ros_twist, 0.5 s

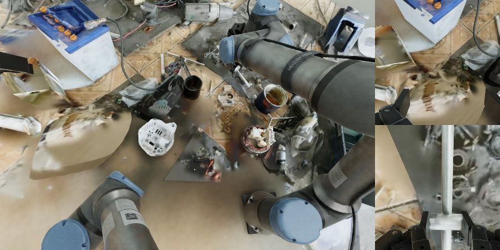R 625 -292 68, 0 0 -100, 43 -90 0, 41. L 379 369 411, 48 -2 -88, -3 -100 0, 88. Camera 105 28 757, 34 -9 -94, -8 -99 7

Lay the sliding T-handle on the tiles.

right_twist: {linear: {x: -0.175, y: 0.067, z: 0.171}, angular: {x: 0.00, y: 0.00, z: 0.14}}
right_gripper: {position: 0.002}
left_twist: {linear: {x: -0.009, y: -0.079, z: -0.105}, angular: {x: 0.20, y: 0.12, z: -0.80}}
left_gripper: {position: 0.088}
